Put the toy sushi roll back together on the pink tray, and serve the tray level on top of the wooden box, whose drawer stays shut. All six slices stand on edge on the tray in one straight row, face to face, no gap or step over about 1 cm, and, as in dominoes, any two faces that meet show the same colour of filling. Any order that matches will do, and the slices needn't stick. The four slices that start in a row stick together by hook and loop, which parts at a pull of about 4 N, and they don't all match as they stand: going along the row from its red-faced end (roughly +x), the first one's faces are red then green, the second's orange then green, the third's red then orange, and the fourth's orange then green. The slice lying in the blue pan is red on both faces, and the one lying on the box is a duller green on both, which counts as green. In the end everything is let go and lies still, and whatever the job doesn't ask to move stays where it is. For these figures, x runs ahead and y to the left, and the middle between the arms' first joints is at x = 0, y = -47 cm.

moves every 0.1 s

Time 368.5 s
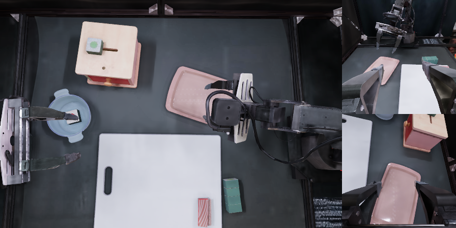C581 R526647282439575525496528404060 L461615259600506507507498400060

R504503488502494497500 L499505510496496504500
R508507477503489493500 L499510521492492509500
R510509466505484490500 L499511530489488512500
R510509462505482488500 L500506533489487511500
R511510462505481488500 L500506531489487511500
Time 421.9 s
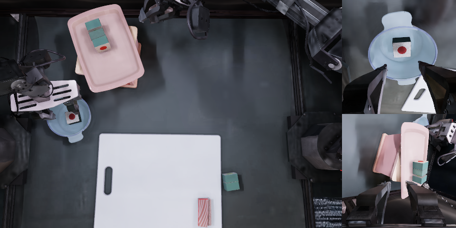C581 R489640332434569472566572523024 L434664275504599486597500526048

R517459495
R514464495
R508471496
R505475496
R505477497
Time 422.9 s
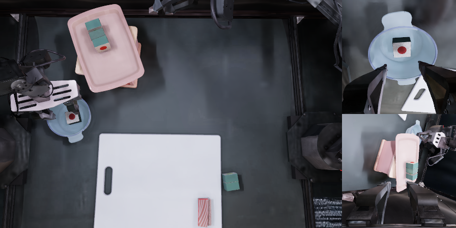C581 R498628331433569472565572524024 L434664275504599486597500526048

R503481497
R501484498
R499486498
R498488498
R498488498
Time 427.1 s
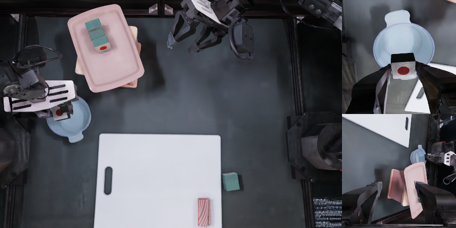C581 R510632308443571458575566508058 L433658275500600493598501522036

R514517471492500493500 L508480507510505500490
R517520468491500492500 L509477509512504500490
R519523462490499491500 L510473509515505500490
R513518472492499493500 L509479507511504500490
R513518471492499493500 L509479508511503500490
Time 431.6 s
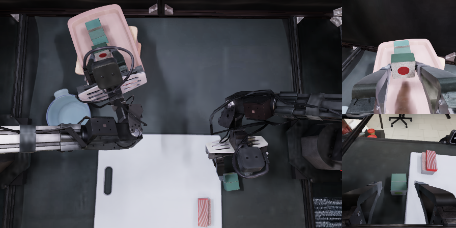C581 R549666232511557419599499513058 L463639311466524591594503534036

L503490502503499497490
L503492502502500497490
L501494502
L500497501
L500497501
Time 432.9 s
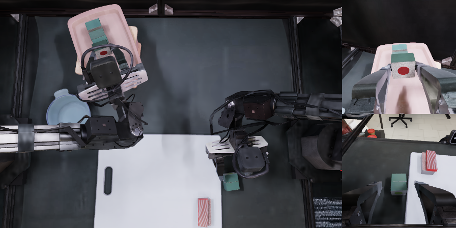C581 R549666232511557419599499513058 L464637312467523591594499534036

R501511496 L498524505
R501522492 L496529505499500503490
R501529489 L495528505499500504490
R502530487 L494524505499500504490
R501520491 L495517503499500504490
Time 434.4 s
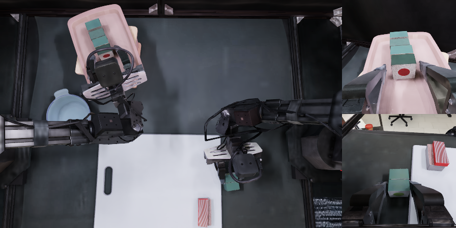C581 R550677228511557419599499513036 L462647315467524591594501534051

R500500500500500500465
hold
R499486501 L501494495
R499473501 L503487491
R494470505503505503490 L505482488
R490475509505509505490 L509478485
R485482513508514507490 L507474487
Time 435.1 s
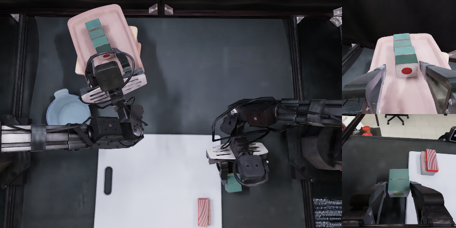C581 R548668229505560420600501507036 L462644311465523591594503535051

R482487516509519508490 L504473489500501497500
R481489517508520508490 L491469498500501497500
R482490517507518507490 L482467505500501497500
R485492514506515506490 L479472508
R485493514505514505490 L476473511
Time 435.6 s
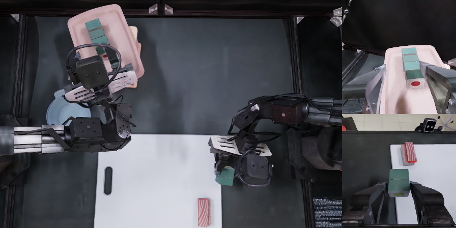C581 R542664234480568429598512484036 L457633311466523591594502534051

R485493514505514505490 L473472514
R484493515505515505490 L470470515
R488494512504511504490 L479479511
R488494512503511503490 L479479510
R486493513504513504490 L476476511
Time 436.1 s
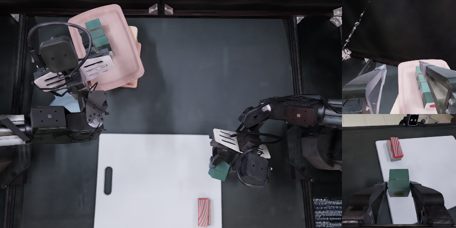C581 R537662239465571438593519469036 L446624315466524591594502534051

R484492515504515505490 L471471514
R488494511503511504490 L480479511
R488494511502511503490 L480480511
R485493513503512503490 L477478511
R483491515504514504490 L472473514
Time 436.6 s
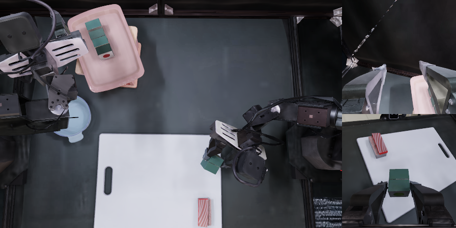C581 R532660244451571450585526455036 L435614319467524591594501534051

R487493510502510503490 L480480511
R487493510502511503490 L480480511
R485492513502513504490 L477478512
R482490515503515505490 L472473514
R487492511502510503490 L480481511
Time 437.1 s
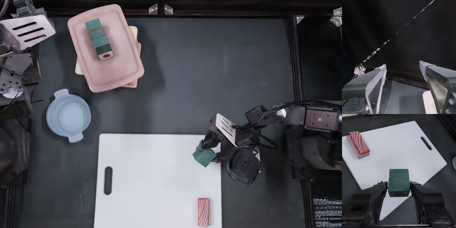C581 R526657249440571462575532442036 L424604324466524591594501535051

R484491514502513504490 L483483510
R478488519502518505490 L481481510
R473485525502522506490 L486485508
R472483526502523506490 L494492506
R469480527502524506490 L501498503
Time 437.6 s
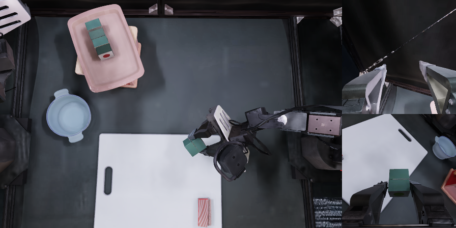C581 R519654256429568482555537425036 L417599326466524591594500535051

R466477528502524507490 L503499502
R466477527501523507490 L503499502
R467478528501523507490 L503499502
R467478528501522507490 L503499502
R468479527501522509490 L502499501
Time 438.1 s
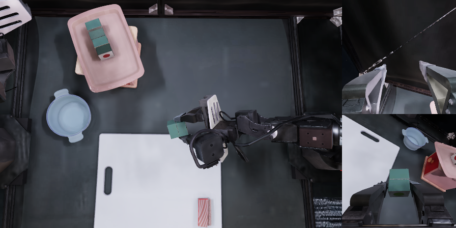C581 R508649267422563507523539411036 L418599326467524591594501534051

R476482519502515505490
R477482519500516503490
R474480522498520503490
R470479526495526505490
R470480525495526506490
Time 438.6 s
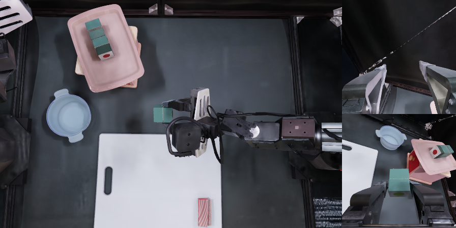C581 R499645275425560528497540408036 L418599327467523591594501534051

R479485516497516505490
R480484515499514505490
R480484516499514506490
R480484515499514506490
R484484510500509505490
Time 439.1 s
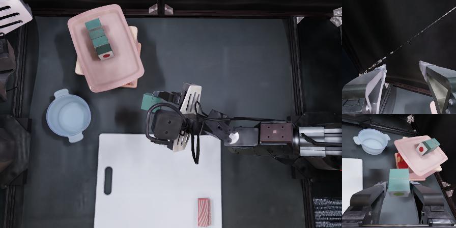C581 R493643281430559541477536410036 L418599327467523591594501534051

R486485509500508504490
R487486509499508504490
R487486510499508505490
R487485509500507505490
R487485508500507505490
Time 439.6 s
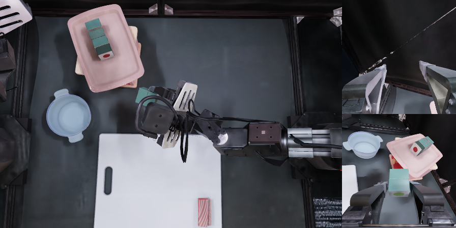C581 R490642284434558548466534412036 L418599327467523591594501534051

R487485507500506504490
R488486507500506504490
R490486505501504504490
R492487503501502503490
R492486502501501504490
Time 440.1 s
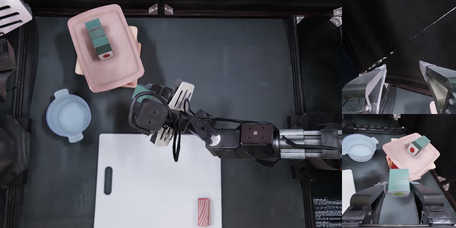C581 R489642285437558551461533414036 L418599327467523591594501534051

R493486503501500504490
R493487502501500503490
R494487503501500503490
R495489502
R497493502
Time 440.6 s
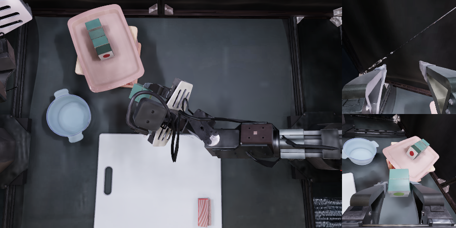C581 R487640285435557551460532414036 L418599327467523591594501534051

R498495501
R500496501
R500497501
hold
R501498501
R500498501
R500498501
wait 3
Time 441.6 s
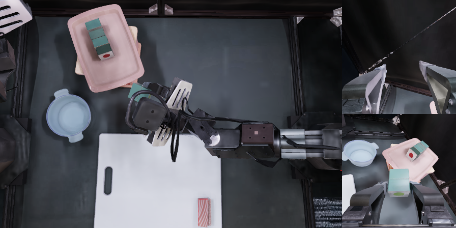C581 R487639286435556551460532414036 L418599327467523591594501534051

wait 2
R493500507499508501490
R486499515497516502490
R482504518496521503490
R481506517495522504490
R481506517495522504490
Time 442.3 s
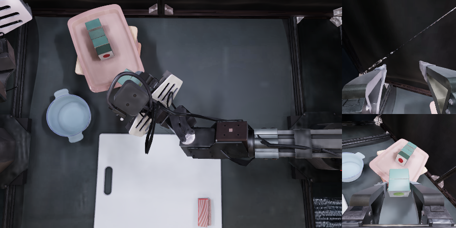C581 R480636293447555564438526426036 L418599327467523591594501534051

R480505516495521505490
R480505515495521506490
R481505515495521507490
R482504516494521508490
R483504517494520508490
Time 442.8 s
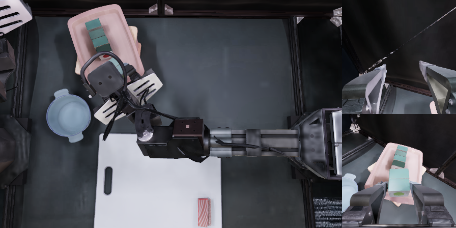C581 R472637300463556574416513447036 L418599327467523591594501534051

R484503518494520509490
R485503517495520510490
R490503511497513507490
R496503505499506503490
R499501500
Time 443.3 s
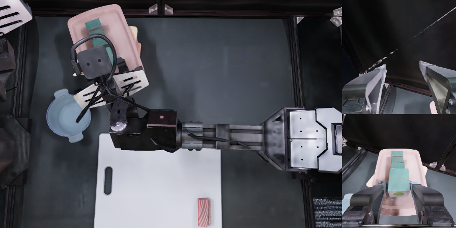C581 R467637305472557578406502465036 L418599327467523591594501534051

hold
R499512501
R498522503
R497526505
R499528506
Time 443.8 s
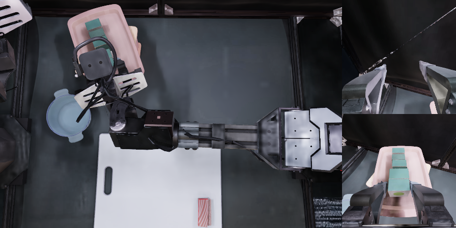C581 R466642306472557577406500466036 L418599327467523591594501534051

R501526507
R500522507
R500515509
R499510511
R500506508
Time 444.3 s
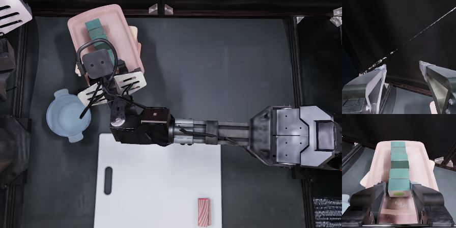C581 R465648308472557577406501466036 L418599327467523591594501534051

R500503506
R501502505
R501502505
R501503504
R502503505
R502502505
R502502504
R502503504500500499524
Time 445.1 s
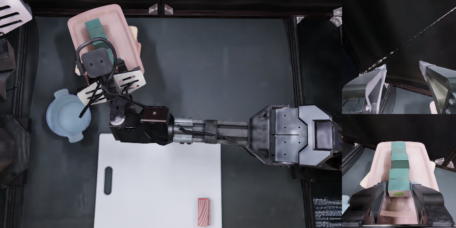C581 R464648309472556578406501465037 L418599327467523591594501534051

R502502503500500499524
R502502503500501499521
R500501496499499500505
R498500491
R497498491
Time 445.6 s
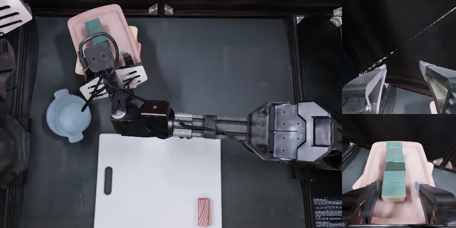C581 R466650312474557578406503466059 L418599327467523591594501534051

R498496493
R499489491
R502481490
R504475490
R504473490
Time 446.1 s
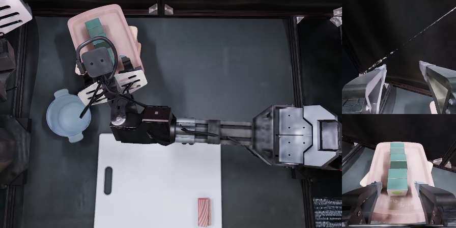C581 R466646308473557577406502465059 L418599327467523591594501534051

R506474490
R509475492
R521479497
R533484501
R529489503
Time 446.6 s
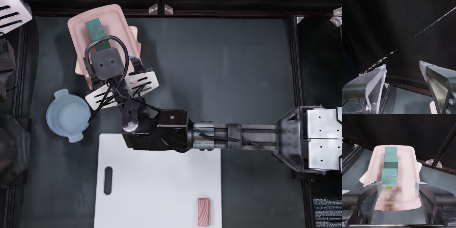C581 R473638305472558577407502465059 L418599327467523591594501534051

R530491505
R536493507
R541492509
R542492510
R539493510
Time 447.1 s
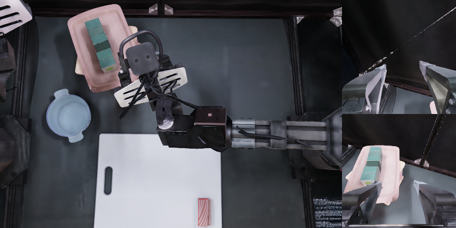C581 R489635306472557577407502464059 L418599327467523591594501534051

R533496509
R528498508
R520500506
R516500505
R514502506
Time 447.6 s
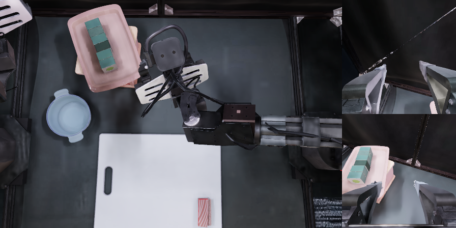C581 R498633307471557577407501464059 L418599327467523591594501534051

R513501506
R512502506
R511501505
R511502505
R511503505
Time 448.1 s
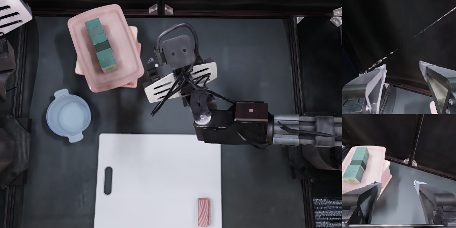C581 R502632308471557577407501464059 L418599327467523591594501534051

R509503506
R505503506
R503504505
R502504504
R502505504
R502504504
R502504503
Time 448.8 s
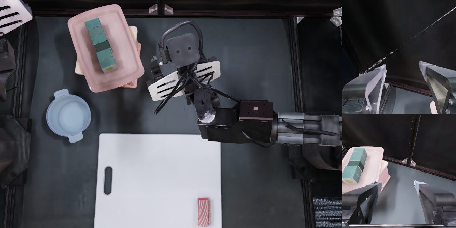C581 R504632309471557577406501465059 L418599327467523591594501534051

R501504502
R500503501
R500503501
R500503500
hold
hold
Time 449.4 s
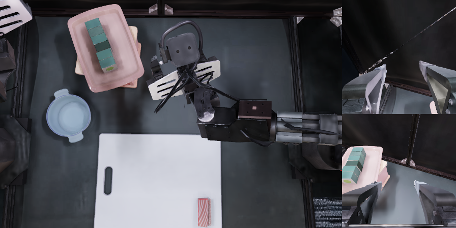C581 R504632309472557577406501465059 L418599327467523591594501534051

hold
hold
hold
hold
hold
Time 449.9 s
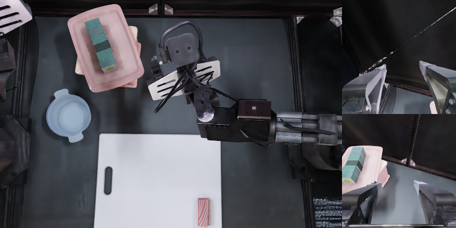C581 R504633309472557577406501465059 L418599327467523591594501534051

hold
hold
hold
hold
hold
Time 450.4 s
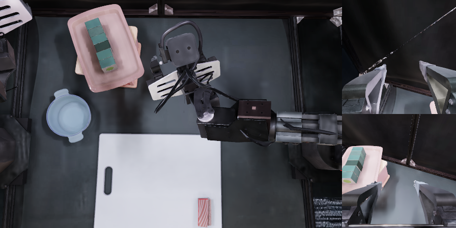C581 R504633309472557577406501465059 L418599327467523591594501534051

hold
hold
hold
hold
hold
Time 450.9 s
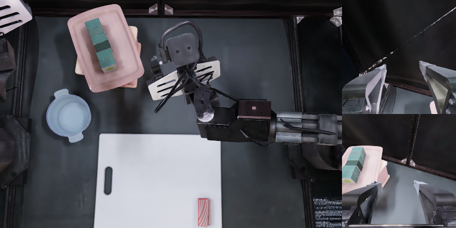C581 R504633309472557577406501465059 L418599327467523591594501534051

done
